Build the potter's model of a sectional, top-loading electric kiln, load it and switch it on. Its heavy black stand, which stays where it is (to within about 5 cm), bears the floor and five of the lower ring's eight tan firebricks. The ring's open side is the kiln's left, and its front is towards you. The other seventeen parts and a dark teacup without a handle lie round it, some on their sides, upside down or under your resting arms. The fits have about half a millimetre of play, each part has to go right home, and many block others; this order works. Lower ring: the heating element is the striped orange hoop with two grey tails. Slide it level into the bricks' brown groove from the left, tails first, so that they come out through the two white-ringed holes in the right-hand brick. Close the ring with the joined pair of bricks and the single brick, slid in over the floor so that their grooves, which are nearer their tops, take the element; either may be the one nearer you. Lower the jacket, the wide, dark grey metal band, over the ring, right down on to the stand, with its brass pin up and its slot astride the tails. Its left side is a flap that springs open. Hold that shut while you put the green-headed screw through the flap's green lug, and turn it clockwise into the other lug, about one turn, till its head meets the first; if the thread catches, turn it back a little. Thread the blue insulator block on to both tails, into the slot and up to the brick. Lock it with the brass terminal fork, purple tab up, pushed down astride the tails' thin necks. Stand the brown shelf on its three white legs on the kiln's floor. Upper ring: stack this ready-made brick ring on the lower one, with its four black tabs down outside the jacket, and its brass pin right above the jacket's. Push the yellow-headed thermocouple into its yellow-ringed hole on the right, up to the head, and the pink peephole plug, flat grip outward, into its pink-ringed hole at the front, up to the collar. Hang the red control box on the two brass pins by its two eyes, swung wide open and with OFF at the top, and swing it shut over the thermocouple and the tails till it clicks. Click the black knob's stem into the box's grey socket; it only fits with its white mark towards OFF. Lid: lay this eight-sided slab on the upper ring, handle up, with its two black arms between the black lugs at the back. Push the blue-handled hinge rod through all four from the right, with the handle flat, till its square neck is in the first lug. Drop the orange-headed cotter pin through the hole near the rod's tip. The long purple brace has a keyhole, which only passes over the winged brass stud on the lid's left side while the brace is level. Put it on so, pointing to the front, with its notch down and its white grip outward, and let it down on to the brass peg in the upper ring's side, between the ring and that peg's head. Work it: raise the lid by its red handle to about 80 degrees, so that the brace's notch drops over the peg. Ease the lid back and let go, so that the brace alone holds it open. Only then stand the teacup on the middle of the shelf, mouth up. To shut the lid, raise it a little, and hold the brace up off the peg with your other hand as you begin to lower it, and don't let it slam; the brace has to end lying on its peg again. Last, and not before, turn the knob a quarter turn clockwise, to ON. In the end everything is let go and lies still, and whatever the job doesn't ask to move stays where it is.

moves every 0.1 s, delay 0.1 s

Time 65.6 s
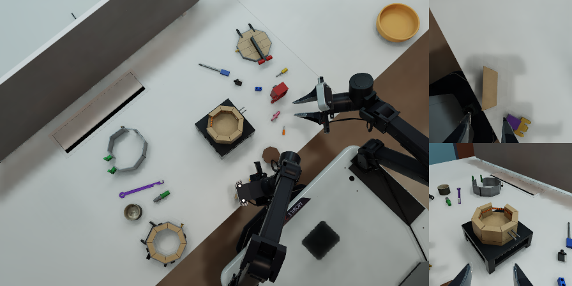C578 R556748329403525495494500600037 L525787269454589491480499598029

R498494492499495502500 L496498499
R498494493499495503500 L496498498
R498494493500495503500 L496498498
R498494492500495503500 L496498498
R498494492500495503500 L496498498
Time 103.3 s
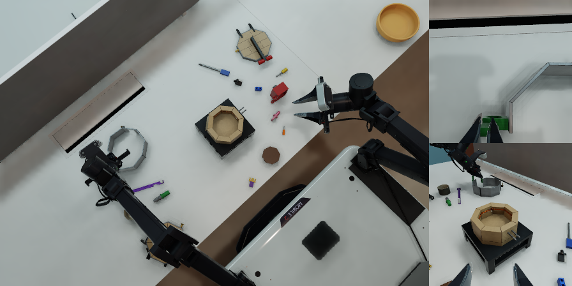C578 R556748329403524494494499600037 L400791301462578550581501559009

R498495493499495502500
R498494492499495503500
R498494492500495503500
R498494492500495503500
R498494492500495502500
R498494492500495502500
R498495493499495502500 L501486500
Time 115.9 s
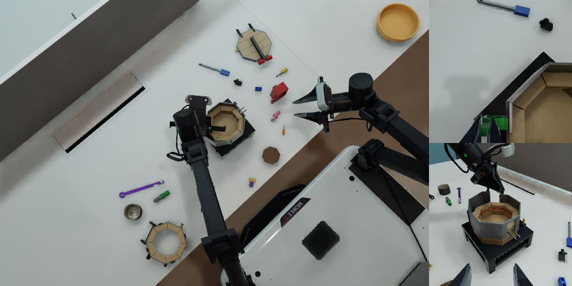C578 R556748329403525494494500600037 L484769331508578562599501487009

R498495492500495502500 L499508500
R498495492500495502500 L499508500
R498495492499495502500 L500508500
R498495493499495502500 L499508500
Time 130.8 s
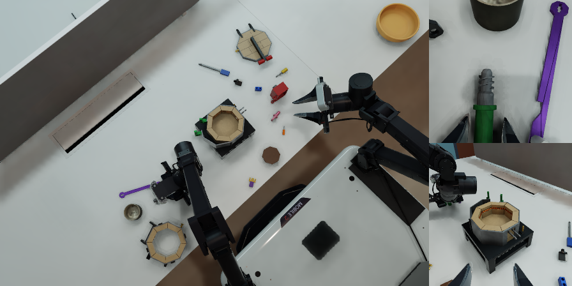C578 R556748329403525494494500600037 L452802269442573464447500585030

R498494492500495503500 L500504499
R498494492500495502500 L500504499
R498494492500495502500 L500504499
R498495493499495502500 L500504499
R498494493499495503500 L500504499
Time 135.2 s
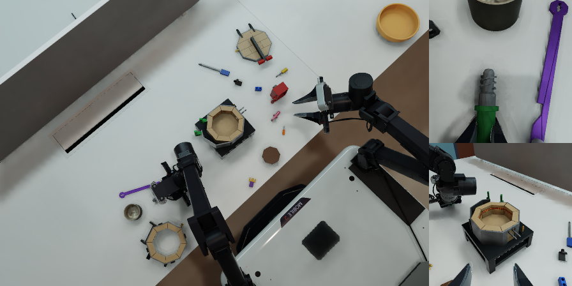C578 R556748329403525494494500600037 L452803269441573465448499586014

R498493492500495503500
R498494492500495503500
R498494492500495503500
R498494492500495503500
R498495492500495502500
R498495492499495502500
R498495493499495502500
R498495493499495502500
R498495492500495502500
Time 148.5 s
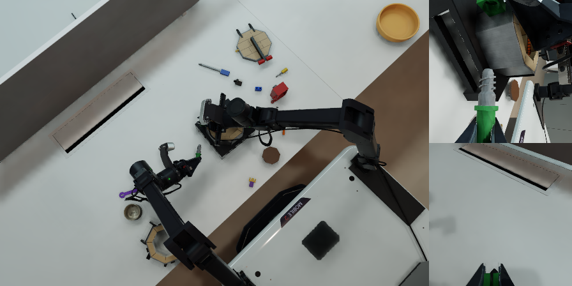C578 R482774329412546510511499599014 L485780299575538553549413493014

R501502495 L503499521
R501502496 L501500517
R501502496 L501499515
R501502495 L501499513
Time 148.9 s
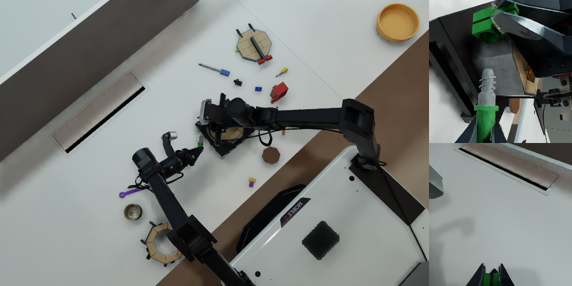C578 R482774329412546510511499599014 L486780307576538553549413493014

R501502495 L501499509
R501502496 L501500507
R501502496 L501500508
R501502495 L500499509
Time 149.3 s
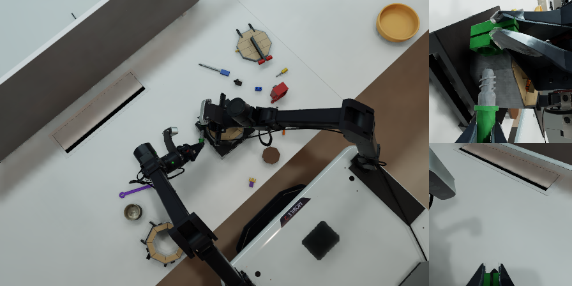C578 R482774329412546510511499599014 L487780310576538553549413493014

R501502495 L500499509
R501502496 L501499508
R501502496 L501500505
R501502495 L500500502
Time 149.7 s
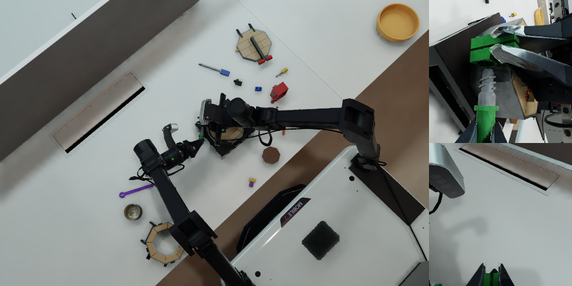C578 R482774329412546510511499599014 L487780313576538553549413493014

R501502495
R501502496
R501502496
R501502495
R501502495
R501502495
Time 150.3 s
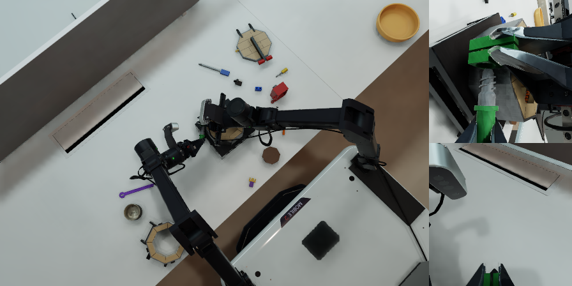C578 R482774329412546510511499599014 L488780314576538553549413493014

R501502496 L499500502501499500490
R501502496 L499501504501498501490
R501502495 L499500503
R501502495 L500498502
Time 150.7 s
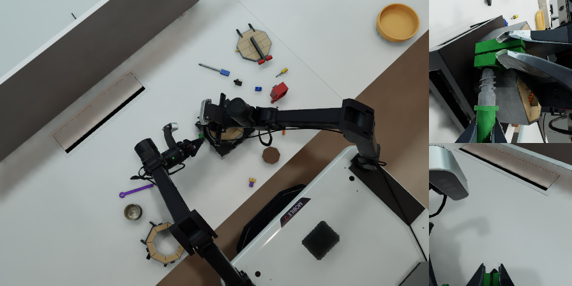C578 R482774329412546510511499599014 L487781314575538554549413494014

R501502496 L500496500
R501502496 L500496500
R501502495 L500496500
R501502496 L500496500
R501502496 L500496500
R501502496 L501496500
R501502495 L501496500
R501502496 L500496500
R500502495 L500496500
R501502495 L500496500
R501502496 L501496500
R501502496 L501496500
R501502495 L500496500
R501502496 L500496500
R501502496 L500496500
R501502495 L500496500
R501502496 L501496500
R501502496 L501496500
R501502496 L500496500
R501502496 L500496500
R501502496 L500496500
R501502496 L500496500
R501502495 L501496500
R501502496 L501496500
R501502496 L500496500
R501502495 L500495500
R501502496 L501493499
R501502496 L501493499
R501502496 L501494500
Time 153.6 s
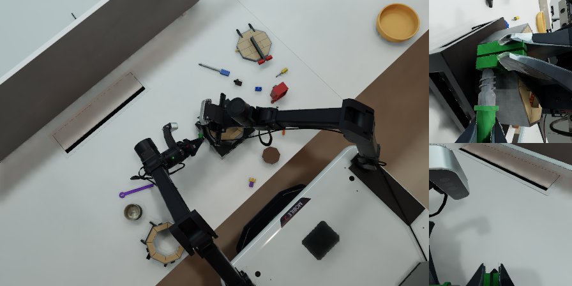C578 R482774329412546510511499599014 L487781315574539555549413494014

R501502496 L500496499
R501502496 L500496499
R500502496 L501496500
R501502496 L501497500
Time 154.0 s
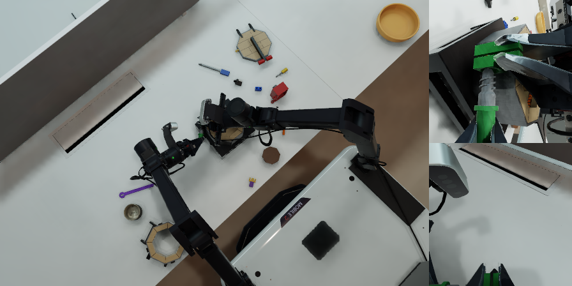C578 R482774329412546510511499599014 L487781315574539555549413494014

R501502495 L501497500
R501502496 L501497500
R501502496 L500497500
R501502495 L500497500
R501502496 L500497499
R501502496 L500497499
R501502496 L501497500
R501502496 L501497500
R501502496 L501497500
R501502496 L501497500
R500502496 L500497500
R501502496 L500497499
R501502495 L500497499
R500502495 L501497500
R501502496 L501497500
R501502496 L501497499
R501502496 L501497499
R501502496 L501497500
R501502495 L501497500
R501502496 L501497499
R500502496 L500497499
R501502496 L500497500
R501502495 L501497500
R501502496 L501497501
R501502496 L501497503
R501502496 L501497505
R501502496 L502498506
R501502496 L501498506
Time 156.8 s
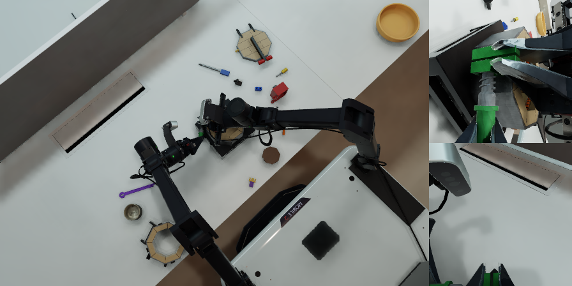C578 R482774329412546510511499599014 L487780316574539555550414494014

R501502496 L501498506
R501502496 L500500500500500500490
R500502495
R500502495
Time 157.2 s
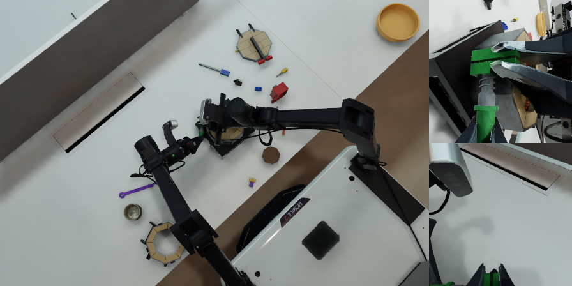C578 R482774329412546510511499599014 L487780316574539554549413495014

R501502495
R501502495 L500501500
R500502495 L500502499502500501490
R500502496 L501502499
R501502496
R501502495 L499500501502501502490
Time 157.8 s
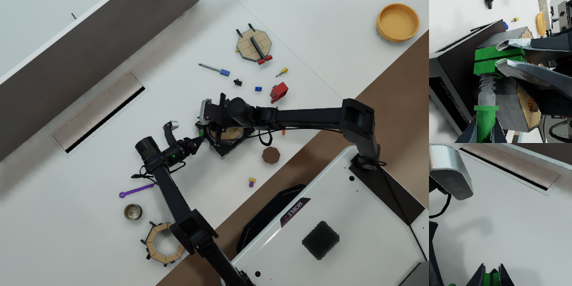C578 R482774329412546510511499599014 L488781316574539555549413494014

R500502495 L497503501503501502490
R501502496 L497503501503501502490
R501502496 L498499502501502501490
R501502495 L498496503
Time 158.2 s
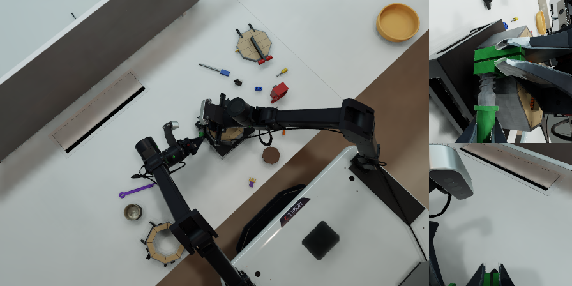C578 R482774329412546510511499599014 L487781316575538554550414492014

R500502495 L498496502
R500502496 L499494503501500501490
R501502496 L501492503500500500490
R501502495 L501492503
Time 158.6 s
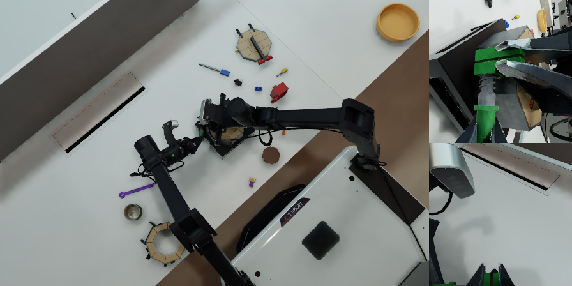C578 R482774329412546510511499599014 L487781316575540553550414494014

R500502495 L503493503501498499490
R500502496 L505494502502497498490
R501502496 L505497502503497499490
R501502496 L505499502503498499490
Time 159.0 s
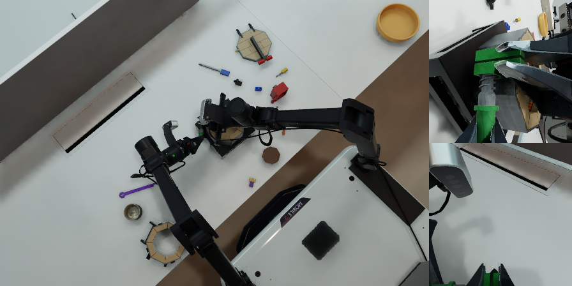C578 R482774329412546510511499599014 L487781316573540555550414496014

R500502495 L502500501503500500490
R501502495 L500501501503501500490
R501502496 L499500501503503501490
R500502496 L497499501502503501490
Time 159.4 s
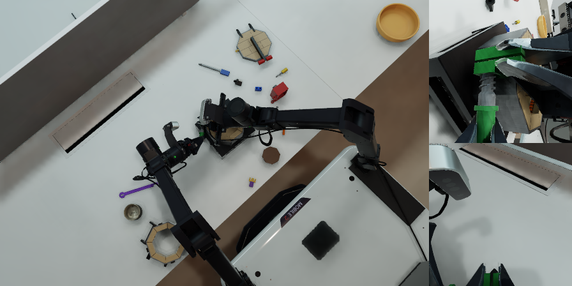C578 R482774329412546510511499599014 L488781316573539556550414494014

R500502495 L497498502501503501490
R501502495 L498496502
R501502496 L500495502501501501490
R501502496 L501493503501500500490
